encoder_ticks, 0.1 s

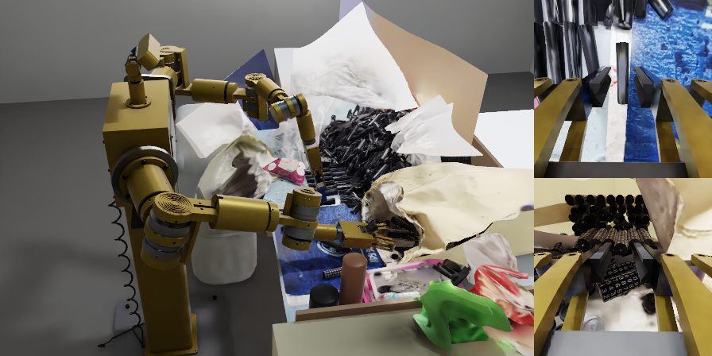R joints -19 82 -18 -66 -4 75 112, 736 -200 45, 98 0 -21, 0 -100 0, 30. L joints -2 98 -1 -51 -78 89 -75, 523 74 44, 24 0 -97, 2 -100 0, 31. Camera 111 -1490 1211, 11 82 -56, 99 -14 0
1833,2983,1846,1295,2006,2906,3325,30,2022,3167,2041,1473,1163,3065,1194,31

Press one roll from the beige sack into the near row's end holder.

1822,2996,1857,1378,1997,2838,3323,32,2043,3163,2051,1463,1176,3050,1186,32
